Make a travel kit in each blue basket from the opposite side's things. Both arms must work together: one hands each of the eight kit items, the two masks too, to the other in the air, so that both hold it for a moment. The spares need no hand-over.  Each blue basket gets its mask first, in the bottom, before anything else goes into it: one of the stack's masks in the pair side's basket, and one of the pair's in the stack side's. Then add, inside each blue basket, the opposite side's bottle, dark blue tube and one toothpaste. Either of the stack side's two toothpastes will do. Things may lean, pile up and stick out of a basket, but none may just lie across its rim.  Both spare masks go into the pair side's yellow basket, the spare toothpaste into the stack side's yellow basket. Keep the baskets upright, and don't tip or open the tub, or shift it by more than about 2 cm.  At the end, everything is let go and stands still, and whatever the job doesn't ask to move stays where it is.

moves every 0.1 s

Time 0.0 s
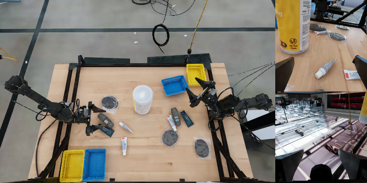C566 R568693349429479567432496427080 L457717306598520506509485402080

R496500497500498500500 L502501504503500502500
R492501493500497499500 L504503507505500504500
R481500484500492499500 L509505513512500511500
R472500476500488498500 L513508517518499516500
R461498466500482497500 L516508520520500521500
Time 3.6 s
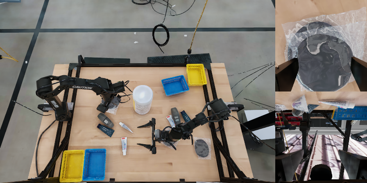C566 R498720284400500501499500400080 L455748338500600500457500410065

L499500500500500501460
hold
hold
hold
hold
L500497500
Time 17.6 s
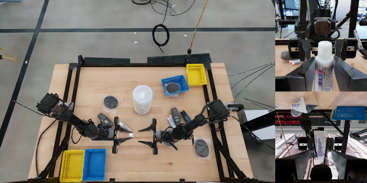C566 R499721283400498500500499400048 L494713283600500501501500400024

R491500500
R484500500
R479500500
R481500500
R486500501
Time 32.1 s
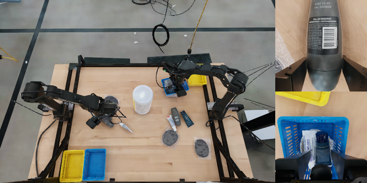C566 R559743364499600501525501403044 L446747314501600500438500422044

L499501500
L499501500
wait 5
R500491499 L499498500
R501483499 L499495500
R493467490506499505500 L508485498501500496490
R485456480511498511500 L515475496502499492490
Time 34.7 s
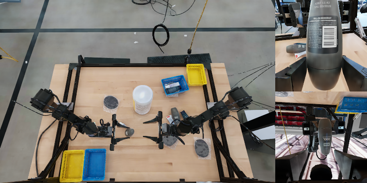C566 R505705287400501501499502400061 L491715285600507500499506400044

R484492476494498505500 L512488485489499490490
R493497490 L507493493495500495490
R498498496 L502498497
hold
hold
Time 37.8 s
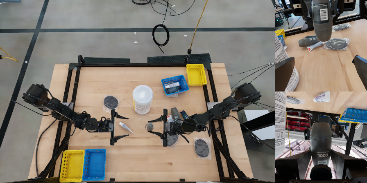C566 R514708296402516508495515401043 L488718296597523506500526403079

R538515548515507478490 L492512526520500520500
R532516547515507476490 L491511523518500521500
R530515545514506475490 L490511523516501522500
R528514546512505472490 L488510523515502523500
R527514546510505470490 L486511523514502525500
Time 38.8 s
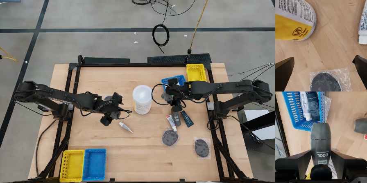C566 R542722343462587533516541410043 L474728320549585519456543421080

R528516552487502463490 L472516533496506535500
R528515551483503468490 L470516535492506531500
R527515550482503472490 L470515535489505528500
R519511536486502482490 L478512528492503519500
R512507523491501489490 L486507518494502510500
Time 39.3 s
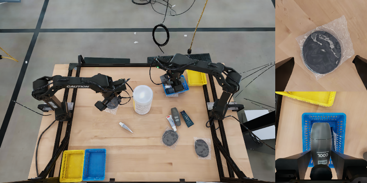C566 R554729368514599508526504403043 L459734336502600502436503423080

R505503509496501496490 L494504508498501504500
R502500502 L498501502
L500501499
hold
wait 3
R501506500 L499509500500497500500
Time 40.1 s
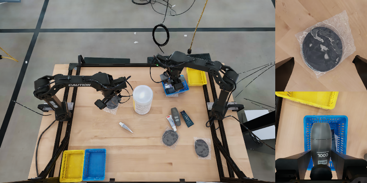C566 R555729369516598506525501403043 L458735338500600500436500423080

R500511501 L498517501499495500500
R500518501 L499528503499491500500
R500522500 L499534504500489500500
R500520500 L499530502500493500500
R499515501 L500521501
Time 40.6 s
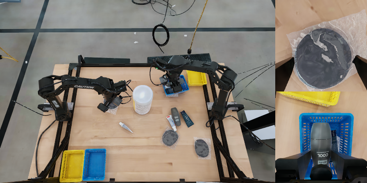C566 R555738369516598506525501403043 L458748339500600500447500415080

R500509500 L501511500
R500506500 L499507499
R500502500500499499514 L500503500500500500460
R500501500500499499510 L500501500500500501460
R500500500500500500509 L500500500500500500460
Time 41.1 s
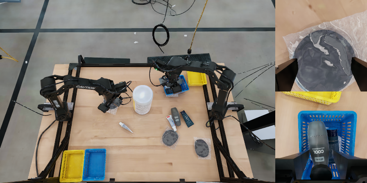C566 R555740369516599506525501403052 L458750339500600500446500416066

L500500500500500500460
L500500499500500500460
L500499500500500500460
hold
hold
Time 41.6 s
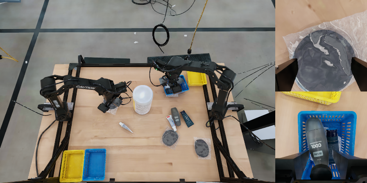C566 R555740369516598506525501403052 L457750339500600500446500416066

hold
hold
R500492500 L500497500
R500483500 L500495500
R498473483504499505500 L505485498501500498490
R497468466509498510500 L510476497502500496490
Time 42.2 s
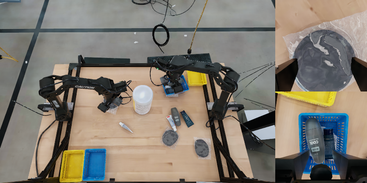C566 R555732365512599509526506404052 L459747338501600501446501416066

R484474448514497519528 L526472484507499486490
R472482439517497525528 L540472473511497476490
R463489436515497533518 L541475465510496468490
R460490438513498538500 L536477465507496465490
R460491444508498540500 L528479465503496465490
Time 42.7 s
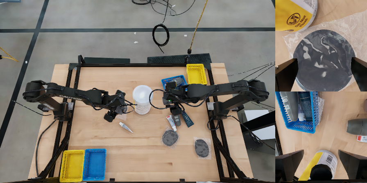C566 R539724336461586532518542411079 L476735325545588517459537416066

R461492446504497540500 L524479465499495465490
R465493455498497537500 L518481468494496467490
R468493458495496534500 L515482469492497468490
R471494464493496530500 L512484470489498471490
R472494466492496528500 L510484469487499473490
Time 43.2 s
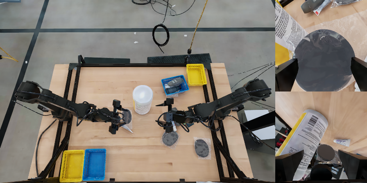C566 R523721314417550525497541409079 L486726309584553514488543411066

R473496467490495525500 L508484471485499475490
R474496467488494524500 L507485471484500476490
R472496465486494523500 L506485470482501478490
R469496463485493523500 L505485468481502479490
R466495458484492522500 L505483464480502480490
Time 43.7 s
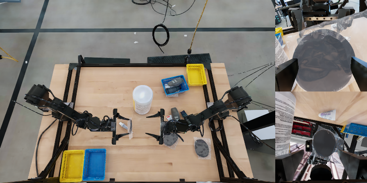C566 R508720296402516508494516401079 L491718293598518504500518402066

R465495456483492521500 L505482462479502481490
R473497466487494514500 L505485470485502486490
R482497478492497508500 L505489480490502492490
R492499490497499503500 L503496491496501497490
R498499496 L501499497
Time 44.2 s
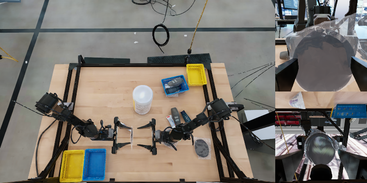C566 R498718283400499500500499400079 L493712282600501500500499400066

hold
hold
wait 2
R497501500
R493500500
R488499500
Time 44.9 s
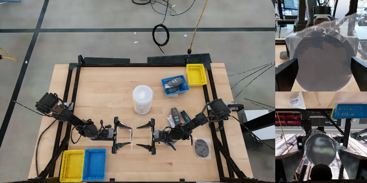C566 R497719283400499500500499400079 L493712283600501500500499400066

R484500501
R486500501
R489499500
R493500500
R496500500
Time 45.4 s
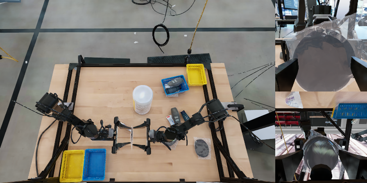C566 R491719283400499500500499400079 L493712283600501500500499400066

R498500500500500501460
R499499500500500501460
R500500500500500500460
R500500499500500500460
R500500500500500500460
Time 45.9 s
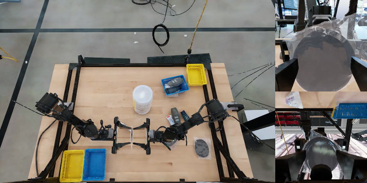C566 R491719283400499500500499400066 L493712283600501500500499400066

R500499500500500500460
hold
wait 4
L500500500500500500515
L500500499500500500515
R508500500 L494500500500500500514
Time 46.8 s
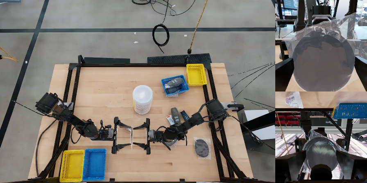C566 R491719283400499500500499400066 L493712282600501500500499400078

R517501499 L488501500
R530504516501501497490 L482507505505500505500
R538505533501504495490 L480512510510501509500
R543509549502507491490 L486515512513502514462
R545509554502509488490 L493514512514502516462
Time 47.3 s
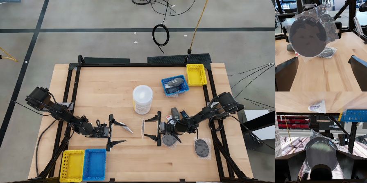C566 R506720294400505505495501400066 L486715286599511499498509400068

R546509558501512485490 L497512510514503516474
R546509556500513483490 L498511509513503516492
R544508551499514483490 L498509508512503516500
R542507546498514483490 L498510508512503517500
R539506542496514483490 L498509508512504518500
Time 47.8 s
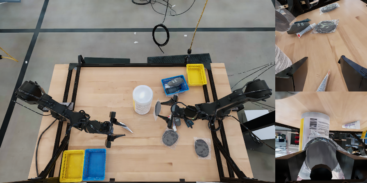C566 R528723321409531526474506404066 L484722290592540500487528405042

R537507540495514482490 L498509508511504519500
R538506538492515482490 L498510508510505521500
R540505539491517481490 L498509508510505522500
R545506544487522479490 L498509508509505524500
R548507546483525477490 L496511507509505525500
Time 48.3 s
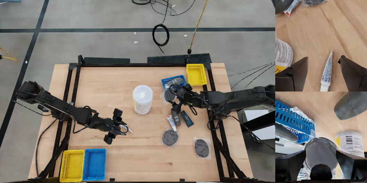C566 R550726345441567545444506417066 L482727295567574503465534413042

R550507547479527479490 L497510508507505526500
R550507544477528480490 L497511509506505528500
R548507542475528483490 L496511510503505529500
R547506541474529485490 L495512509502505530500
R547506541473529488490 L496511509500504528500
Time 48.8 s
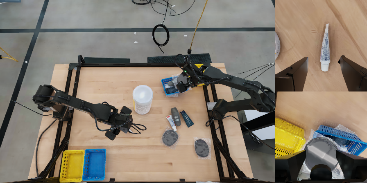C566 R574729367487595528412501453066 L480732299524597503445516418042

R547506541473530490490 L496511509499503527500
R546505540475528494490 L497508507498502519500
R544504539477526496490 L497505504498501512500
R532503529483519498490 L499503501499501505500
R521502519489512499490
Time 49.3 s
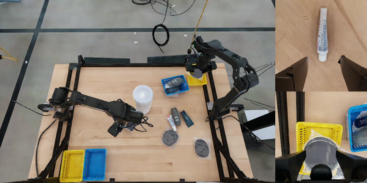C566 R593731384502600494400501492066 L478734302500600500442500419042

R508501508496504500490
R503501502
hold
hold
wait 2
R500507501 L500508500500498500500
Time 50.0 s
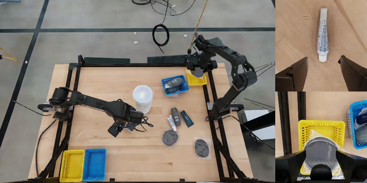C566 R595732385501600490400501496066 L478735302500600500442500419042

R500513501 L501516500
R500522500 L500528500500498501500
R500528500 L501535500
R500525501 L500530500
R500519500 L500522499
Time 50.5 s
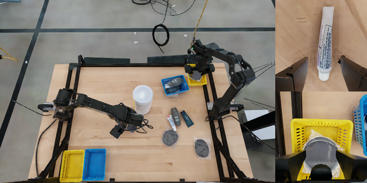C566 R595741386501600490400501496066 L479747302500600500443500418042

R500511501 L500512500500500500460
R500507500 L499508500501500500460
R500503501499501500514 L499503500501500500472
R500502499499500500507 L499501500500500500486
R500500500500500500506 L498502500500500501486
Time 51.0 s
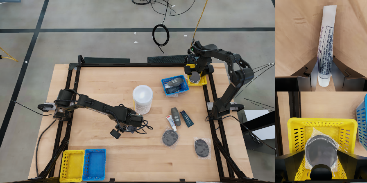C566 R595745386501599490400501496074 L479750302500600500443501418016

L498502500500500501486
L499502500
L499502500
hold
R500492500 L499498500
R500483499 L499496501
R496469490501496500500 L497486500
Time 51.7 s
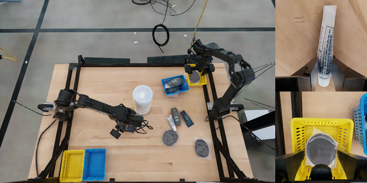C566 R595740386501600490400501495073 L479749302500600500444500417016

R492458481501492500500 L496476499
R482469460503480501507 L479469492499500501490
R474484443506470502507 L463468485
R471496436507463503505 L452475478498502502490
R471498439507461504500 L450481474498502503490
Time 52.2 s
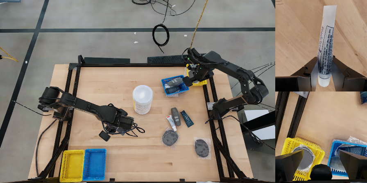C566 R585729362500600498412499453079 L465735295498600498442498418016

R473500442507460505500 L450487471498502504490
R474500444507459506500 L450489468497503504490
R475501446506459506500 L450492466497503506490
R476501447506460506500 L451494465497504507490
R476501447505460507500 L453495463498504508490
